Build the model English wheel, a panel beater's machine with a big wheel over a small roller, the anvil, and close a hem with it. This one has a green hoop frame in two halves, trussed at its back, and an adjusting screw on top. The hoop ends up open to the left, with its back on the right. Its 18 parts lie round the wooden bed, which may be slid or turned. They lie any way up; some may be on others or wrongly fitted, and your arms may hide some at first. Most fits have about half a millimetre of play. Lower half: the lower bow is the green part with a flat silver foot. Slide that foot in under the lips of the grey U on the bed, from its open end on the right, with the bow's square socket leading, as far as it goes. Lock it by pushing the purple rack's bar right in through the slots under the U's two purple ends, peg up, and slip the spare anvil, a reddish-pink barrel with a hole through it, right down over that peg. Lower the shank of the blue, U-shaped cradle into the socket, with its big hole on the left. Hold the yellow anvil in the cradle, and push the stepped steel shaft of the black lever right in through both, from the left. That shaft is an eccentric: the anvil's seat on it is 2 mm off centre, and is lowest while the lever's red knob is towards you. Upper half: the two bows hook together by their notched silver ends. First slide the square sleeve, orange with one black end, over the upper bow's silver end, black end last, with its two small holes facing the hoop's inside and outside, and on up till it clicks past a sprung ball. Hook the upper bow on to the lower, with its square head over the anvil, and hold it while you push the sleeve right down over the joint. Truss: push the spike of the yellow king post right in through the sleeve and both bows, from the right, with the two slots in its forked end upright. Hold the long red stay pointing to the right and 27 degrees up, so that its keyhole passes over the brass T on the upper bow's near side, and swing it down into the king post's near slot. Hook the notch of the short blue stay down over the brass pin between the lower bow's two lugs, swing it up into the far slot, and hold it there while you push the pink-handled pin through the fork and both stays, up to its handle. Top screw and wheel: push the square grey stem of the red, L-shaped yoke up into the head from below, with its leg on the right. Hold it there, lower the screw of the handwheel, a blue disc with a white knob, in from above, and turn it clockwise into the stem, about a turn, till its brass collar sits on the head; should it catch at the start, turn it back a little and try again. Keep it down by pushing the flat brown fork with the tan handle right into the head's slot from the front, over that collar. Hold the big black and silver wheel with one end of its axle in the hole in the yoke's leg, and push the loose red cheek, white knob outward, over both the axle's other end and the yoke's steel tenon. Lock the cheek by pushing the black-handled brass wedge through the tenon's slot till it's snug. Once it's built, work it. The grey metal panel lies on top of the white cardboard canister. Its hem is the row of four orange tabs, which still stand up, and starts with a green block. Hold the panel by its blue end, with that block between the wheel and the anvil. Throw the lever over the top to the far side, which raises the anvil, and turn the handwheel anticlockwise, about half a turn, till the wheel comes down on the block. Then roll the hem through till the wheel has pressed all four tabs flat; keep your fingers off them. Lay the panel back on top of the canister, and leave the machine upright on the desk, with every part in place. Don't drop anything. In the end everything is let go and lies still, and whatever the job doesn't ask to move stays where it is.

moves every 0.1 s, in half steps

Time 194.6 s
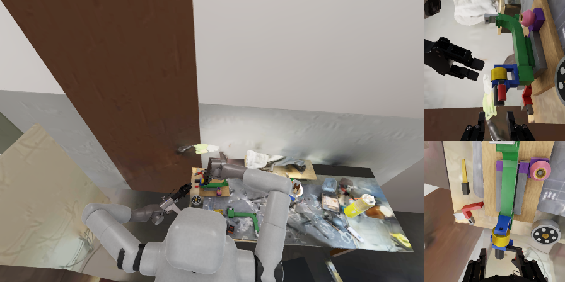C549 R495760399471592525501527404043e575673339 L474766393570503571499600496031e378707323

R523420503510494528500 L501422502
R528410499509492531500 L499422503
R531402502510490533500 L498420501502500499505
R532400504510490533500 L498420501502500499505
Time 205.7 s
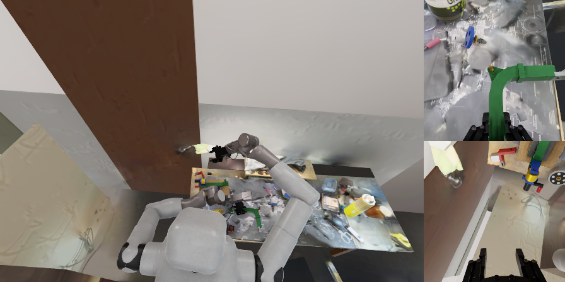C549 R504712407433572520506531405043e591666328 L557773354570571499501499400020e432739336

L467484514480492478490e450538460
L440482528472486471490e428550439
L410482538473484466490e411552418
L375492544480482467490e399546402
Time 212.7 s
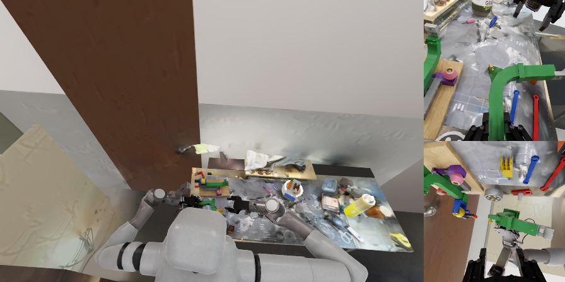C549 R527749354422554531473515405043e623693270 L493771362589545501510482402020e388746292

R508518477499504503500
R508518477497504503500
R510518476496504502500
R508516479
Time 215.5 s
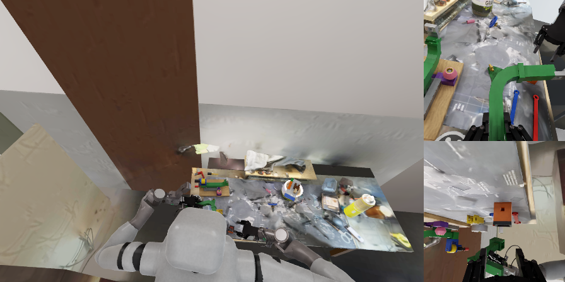C549 R541775331425556536459504409043e620690251 L493771362589545501510482402020e388746292

R507512495e504490514
R505510496497500499500e504488514
R506512493
R505510496497500499500
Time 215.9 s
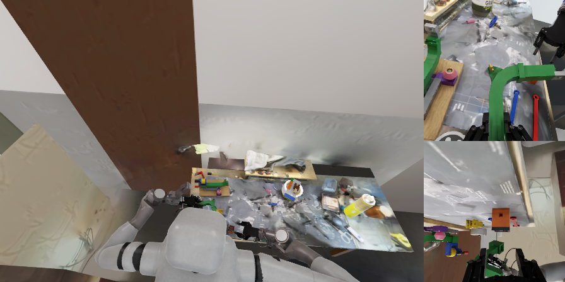C549 R542777330426557535459503409043e621688253 L493771362589545501510482402020e388746292

R502508499496498495500
R502510499495494493500
R499506503497492493500
R502508506499492492500
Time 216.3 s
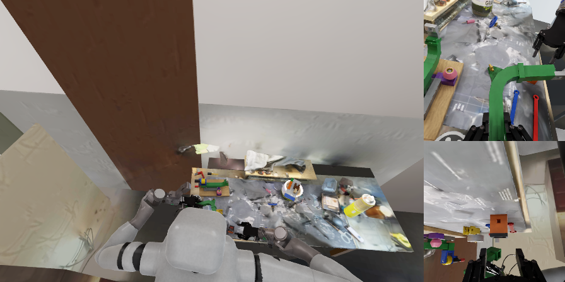C549 R542780330427562530463501407043e621689255 L493771362589545501510482402020e388746292

R501506506499492492500
R502508506496492491500
R500504504498492494500
R501504506499490492500
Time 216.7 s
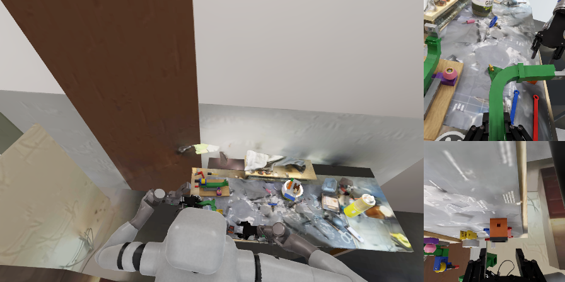C549 R542781330429566523469500405043e622690258 L493771362589545501510482402020e388746292

R501508506496486486500
R498504510497486488500
R498500510500494496500
R501498506
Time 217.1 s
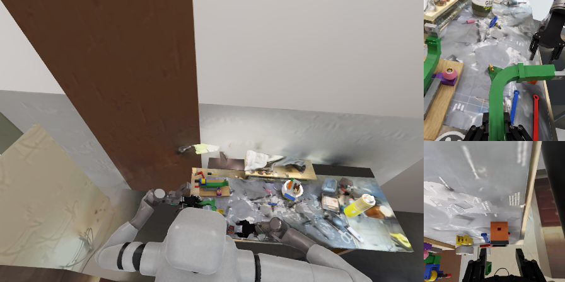C549 R542782331431571517475500403043e623692262 L493771362589545501510482402020e388746292

hold
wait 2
R494506502
R487512505
R484516503
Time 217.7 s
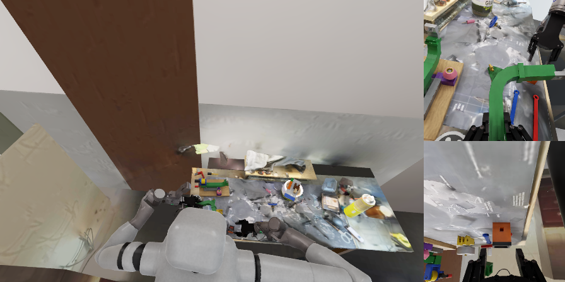C549 R540783332432571518475501403043e623692264 L493771362589545501510482402020e388746292

R484518503
R483520501
R483520501
R485518500
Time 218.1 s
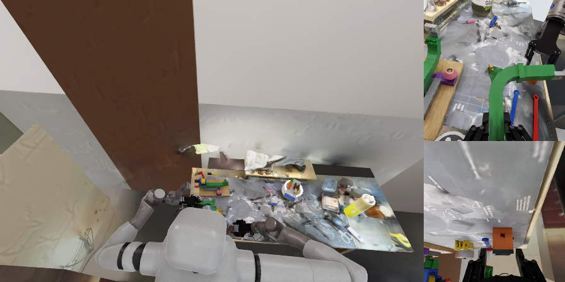C549 R537787333432571518475501403043e623694269 L493771362589545501510482402020e388746292

R485518500
R490512498500500500495
R497506497500500500495
hold
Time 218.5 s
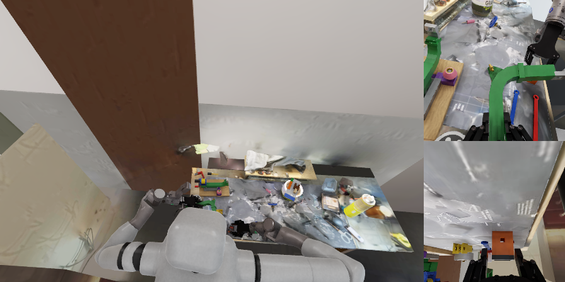C549 R536788333432571518475501403040e623694272 L493771362589545501510482402020e388746292

hold
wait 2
R499502498499500498491
R497500499499500498491
R497498499500500500480
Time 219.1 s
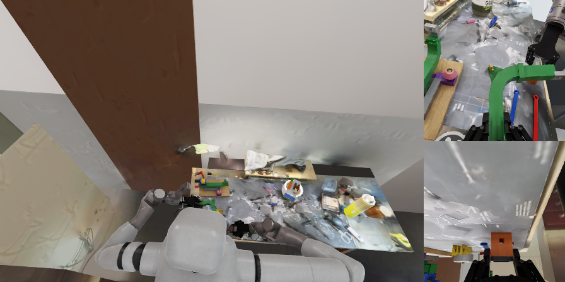C549 R536789332432571518475500403031e623694272 L493771362589545501510482402020e388746292

R498498501501500502484
R498498501501500502487
R500500500500500500487
R500500500500500500487
R500496500
R500492500
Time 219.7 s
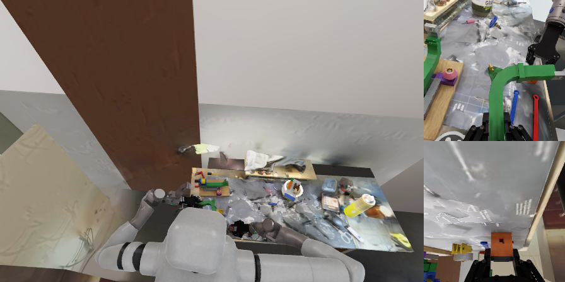C549 R535788332432571518475500403031e623694271 L493771362589545501510482402020e388746292

R500474500
R499458503
R501450506
R501450506
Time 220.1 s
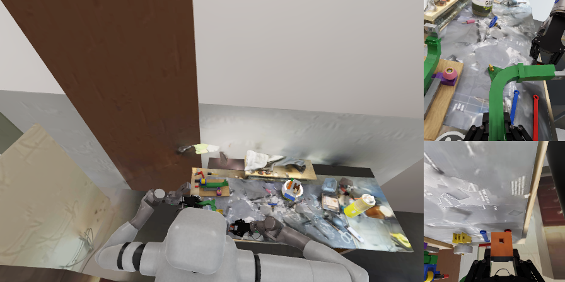C549 R536781332432571518475500403031e623693267 L493771362589545501510482402020e388746292

R500450504
R498450505
R498468505
R500486504
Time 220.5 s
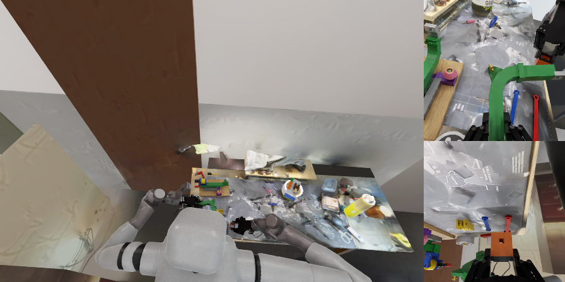C549 R536774332432571518475501403031e623692263 L493771362589545501510482402020e388746292

hold
hold
R498496501
R498496501
hold
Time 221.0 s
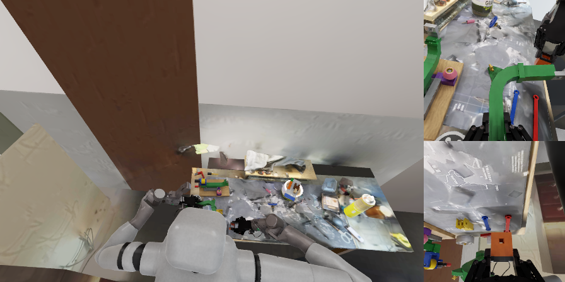C549 R536774332432571518475501403031e623692262 L493771362589545501510482402020e388746292

hold
R494492502496502502490 L494490507503500503490
R489488505493506505490 L490482513506500504490
R485486506494506507490 L489474520510502502490
R486486504494506507490 L487476521510502502490
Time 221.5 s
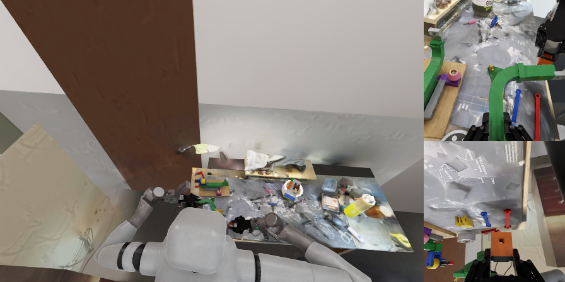C549 R534772333430569518471495404031e623692263 L491768364588547502510486401020e387744293

R489488505496504506490 L490480517508500503490
R489488505496506506490 L491480519508500503490
R490488507494506507490 L489478520510502502490
R490488507494506507490 L488476523510502504490
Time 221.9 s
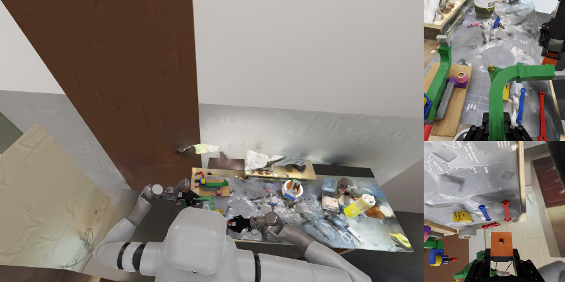C549 R531769334427566518467490406031e623692264 L489764367587548504509492401020e386743296

R491490508493506505490 L489476524510502504490
R491490508493506505490 L489476524510500504490
R489488509494508507490 L486478523510500504490
R492492508495506504490 L490482517508502503490e487480516
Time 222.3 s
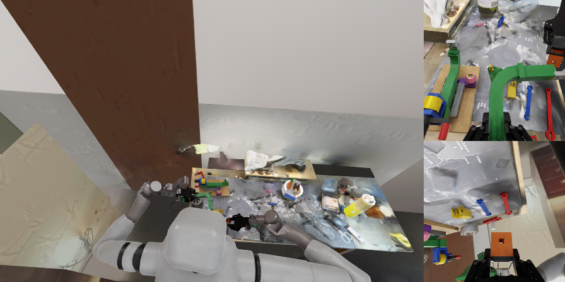C549 R529767335425564519463483408031e623692265 L487760371586550506508498400020e385741299

R493492505495504504490 L493480518510502502490e486480519
R492490508493506505490 L490482524510500504490
R493492509492508506490 L489482526510500504490
R491490510492508508490 L489482526510502504490
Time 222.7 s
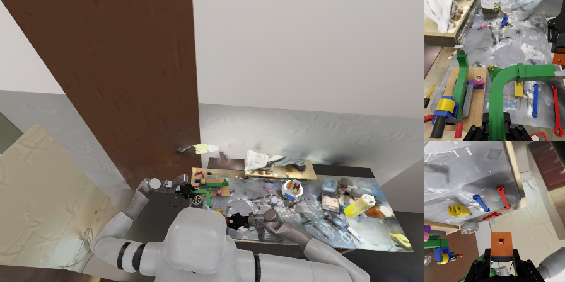C549 R527765336423561519460477411031e623693266 L486757375585552509507505400020e383738302

R493492509493508505490 L489482524510502504490
R493492509493506505490 L489480526510502504490
R494494507495504504490 L493486518506500504490e491482515
R497496508495504504490 L493488520508500503490e489480515
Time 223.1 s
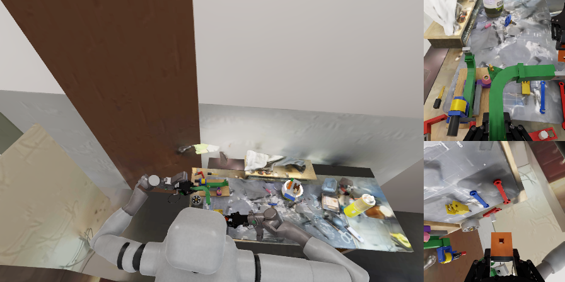C549 R526763337422559519457471414031e623693267 L484754378584554511505511401020e383735305

R495494509493506505490 L492488523510502504490
R495492509492508506490 L492484527511502506490
R495492509492508506490 L492484527511502506490
R496494510492508506490 L491482530510502504490
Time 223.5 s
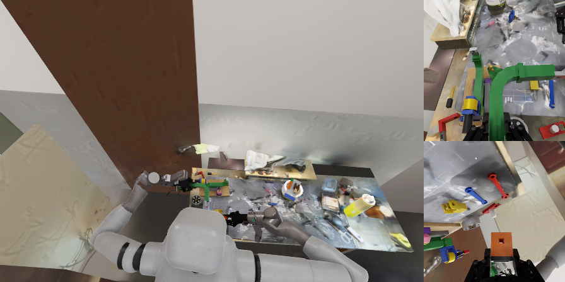C549 R524761339420557520454464419031e623693268 L482751383582556513503519402020e382733308

R495494509493506505490 L491484525508500503490
R495494509493508505490 L495486528510500504490e494482518
R495494509492508506490 L497488529512502503490e495480519
R495494509489508505490 L494490533513502505490
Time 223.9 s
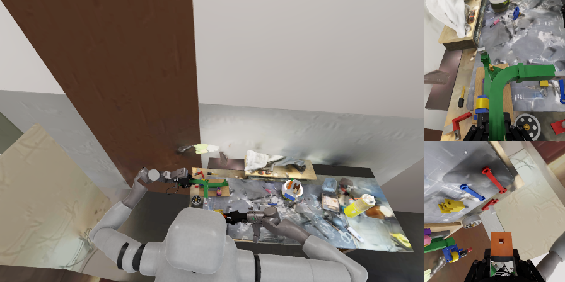C549 R523760340419555520452457424031e623693270 L481749388580557516501526404020e382730311

R496496510489508505490 L494490533511500506490
R496494510492508506490 L497488529510502504490
R499498507495506504490 L500490520508502503490
R496498506491506504490 L505496522508500503490
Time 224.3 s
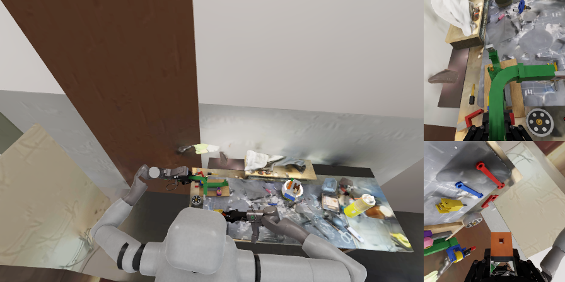C549 R522759342418553521450450429031e623693271 L481748393579559519499533405020e383729315

R495496509485510506490 L509500527508502503490
R494494511484512509490 L513500529510502502490e507490521
R496496510488510507490 L511500526507500501490e503488518
R494498511482512510490 L504500514
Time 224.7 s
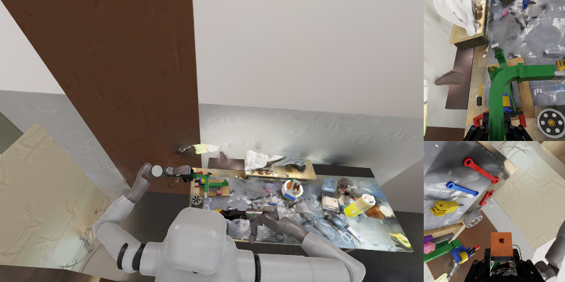C549 R520757344416550522448439440031e623694273 L483748397578559521497537407020e384728318

R493496514475518513490 L499498507
R492500512471518513490 L500498504
R493502509469518513490 L500498504
R493504509471518513490 L500498504
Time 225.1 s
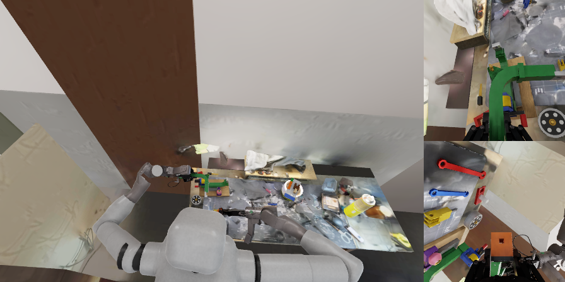C549 R519756346414546524448424462031e623694275 L483748398578559522498537407020e384728318

R494508507470518511490
R493508505468516511490
R493508503468516511490
R493510503468516511490 Le494490502
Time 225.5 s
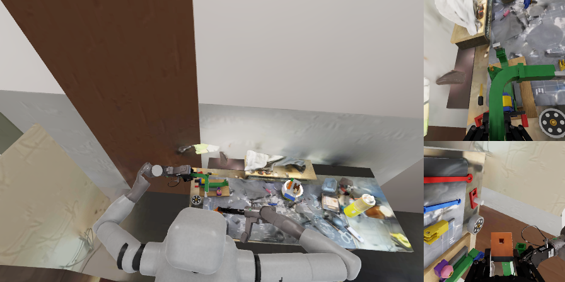C549 R517756348413543525453413487031e623695278 L483748398578559522498537407020e384728318

R493512499468514511490 Le494488502
R492514497468514511490
R492514497466514512490
R491514495465512510490
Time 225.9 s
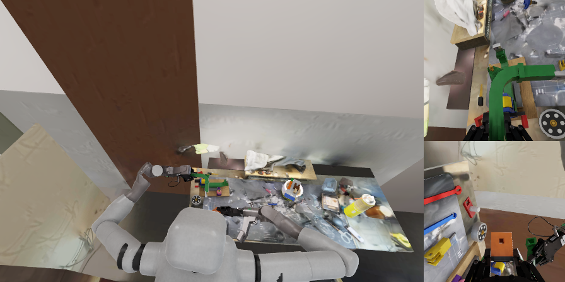C549 R515758348412541524461409514031e623696280 L483748398578559522498538407020e383727318

R491514493465512510490
R490512491468512511490
R492512491472510510490
R494510492479506507490
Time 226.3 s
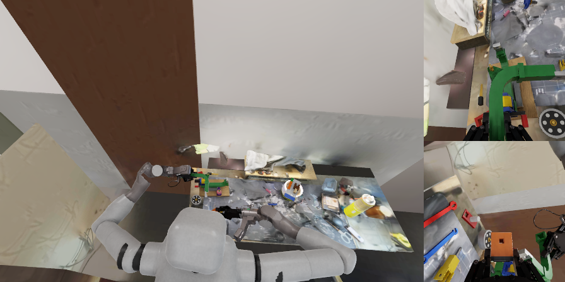C549 R513759346411539522470411536031e623696282 L483748398578559522498537407020e383727318

R495510493481506506490
R492510492479506507490
R492510492481506506490
R495508493486504504490
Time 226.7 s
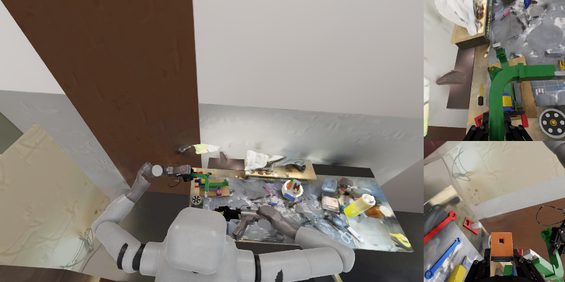C549 R512760345410537521476416548031e622697283 L483748398578559522498537407020e383727318

R495508493486504504490
R495506493483504507490
R494508492483504507490
R494508492483504505490
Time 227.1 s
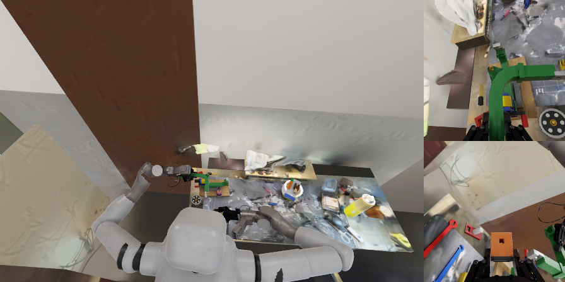C549 R510760344409535520482420558031e622697284 L483748398578559522498537407020e383727318

R495508493488502503490
R496506495489502505490
R495506493485504506490
R494506492483504505490
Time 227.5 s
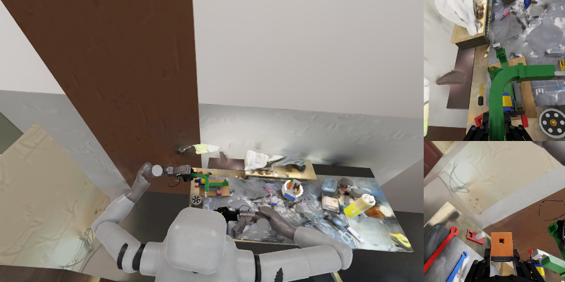C549 R509760343408533519487426566031e622698285 L483748398578559522498537407020e383726318

R492506492483504505490 Le494490502
R495506493489502505490 Le494490502
R498506494
R499504498
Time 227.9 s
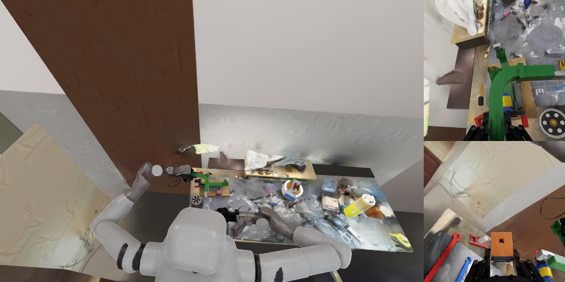C549 R508761342407532518489430570031e622698286 L483748398578559522498537407020e382725318

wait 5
R493502494485504506490
R486502488471508513490
R484504483467508514490
R483502486468506516490
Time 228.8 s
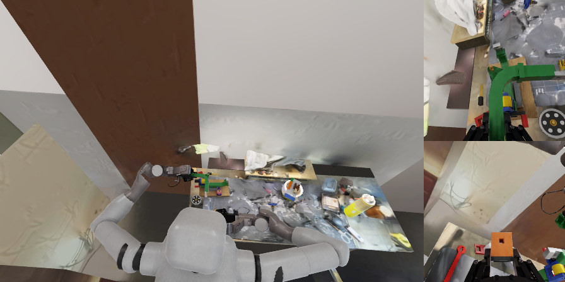C549 R506761341405527518500445583031e621700288 L483748398578559522498537407020e382725318

R483500486468506516490
R483498486468506516490
R481496486466506517490
R482498488468506518490
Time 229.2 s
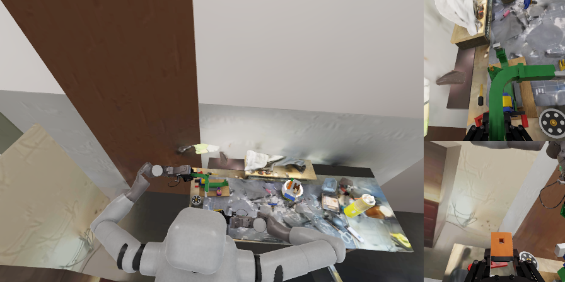C549 R502760339403519517510467594031e620702291 L483748398578559522498537407020e382725318

R483496490468506518490
R483496490468506518490
R483494492469506520490
R486494493469506520490
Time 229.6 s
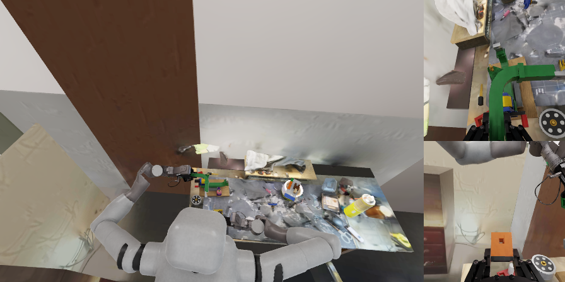C549 R499758338402509519518492598031e619704294 L483748398578559522498537407020e382725318

R485494496469506520490
R486494497469508520490
R487496499470508521490
R489496500470508521490
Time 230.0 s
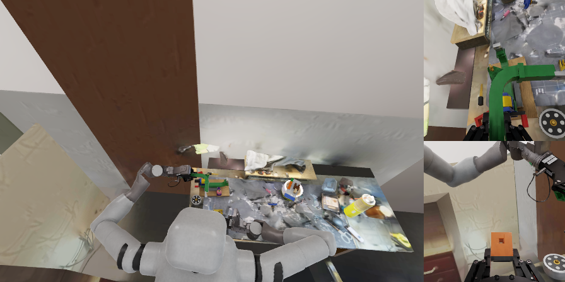C549 R496757338403499525524517595031e617708297 L483748398578559522498537407020e382725318

R490496502470508521490
R491494504470508521490
R492498506472508521490
R492498508473508523490
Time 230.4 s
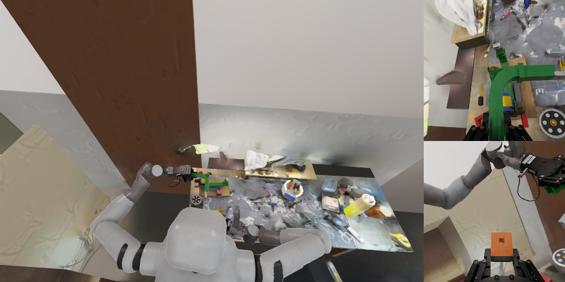C549 R495756340406490533526542587031e615712299 L483748398578559522498537407020e382725318

R494500511473510523490
R496500515473510523490
R499502518473512523490
R500504520474512522490
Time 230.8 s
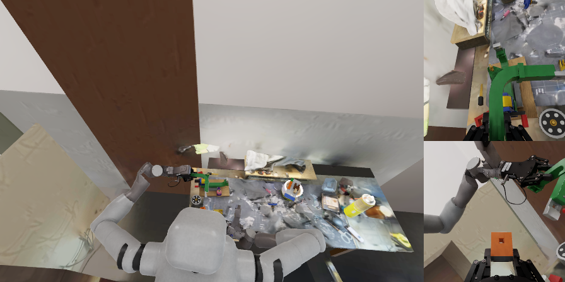C549 R495756344412482544524563574030e612717300 L483748398578559522498537407020e382725318

R500506520474512522490
R502506521474512522490
R501504513485508515490
R501504513489506511490
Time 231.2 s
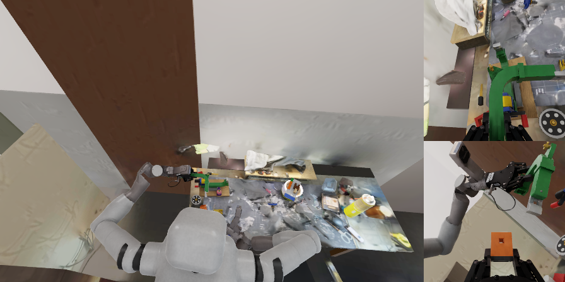C549 R495757348418479553520576562030e610722300 L483748398578559522498537407020e382725318

R503504516488508512490
R504506516486508513490
R502504510489506509490
R502504510492506508490
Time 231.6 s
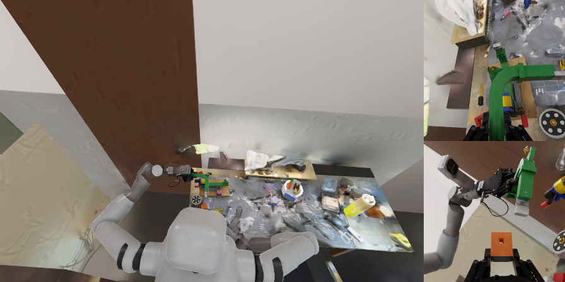C549 R496759351422478559517583553030e609725299 L483748398578559522498537407020e382725318

R503502512492506508490e496516484
R503504512492506508490e497516484
R505504511492506508490
R504504509493504505490
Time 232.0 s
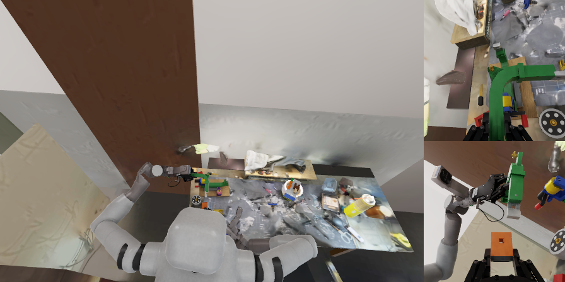C549 R497760353426478563515587548030e608727297 L483748398578559522498537407020e382725318

R501502508495504504490
R502500510496504506490
R501500506498502505490
R502502506497502503490
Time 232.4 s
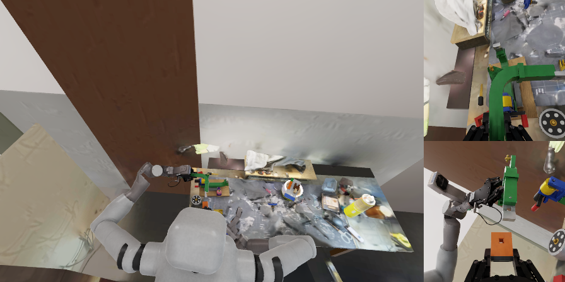C549 R497761355428478566513589544030e607729297 L483748398578559522498537407020e382725318

R503502507495504504490
R502500510495504504490
R501500508495504504490
R503502507495504504490
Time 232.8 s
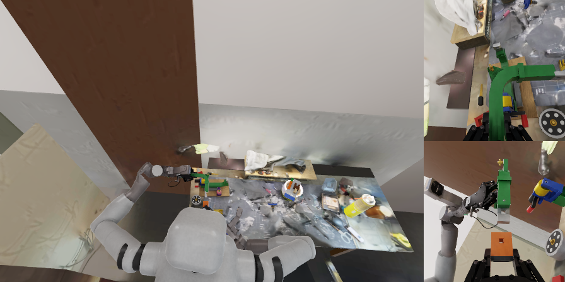C549 R498762356431479569512591540030e607730297 L483748398578559522498537407020e382725318

R503502507496504506490
R502500510496504506490e497510488
R501500506e500506489
hold
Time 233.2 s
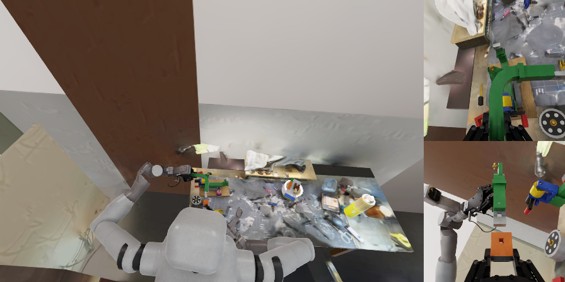C549 R498762358433479571510592537030e606731295 L483748398578559522498537407020e382725318

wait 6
R501498502
R500496504499498498490
R501496508
R501494508
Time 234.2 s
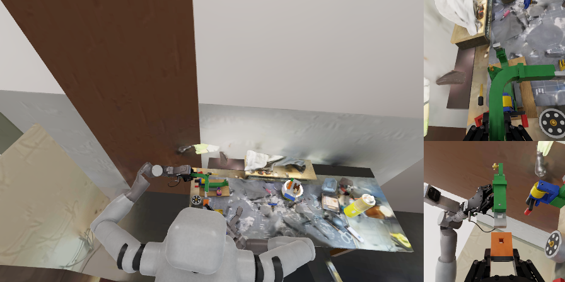C549 R498762358432479570510592538030e607731295 L483748398578559522498537407020e382725318

R501494508
R501494508
R502494510
R502496510
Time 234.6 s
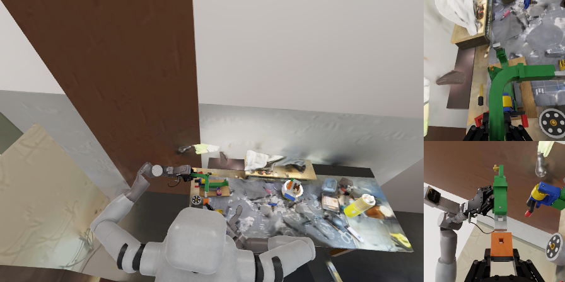C549 R498761360432479570510592538030e607730296 L483748398578559522498537407020e382725318

R502494510
R502496510
R502496510
R500496511
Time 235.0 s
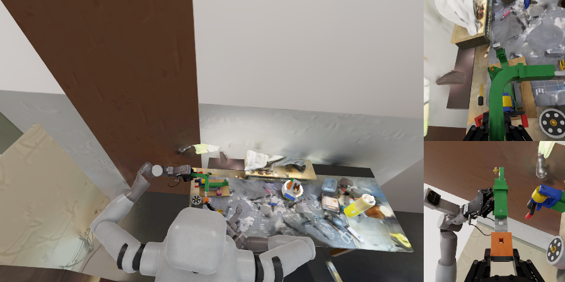C549 R498760361432479570510592538030e607730296 L483748398578559522498537407020e382725318

R500496511
R500496511
R501494513
R501494513
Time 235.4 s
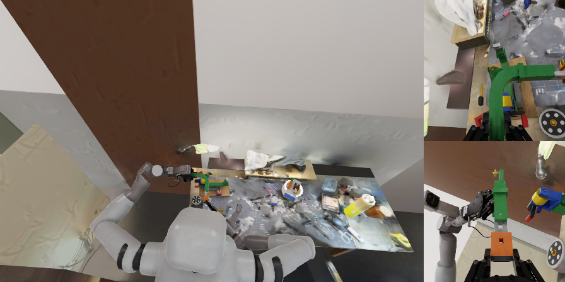C549 R498760363432479570510592537030e607729297 L483748398578559522498538407020e382725318

R501494513
R500494511
R500496511
R500496511
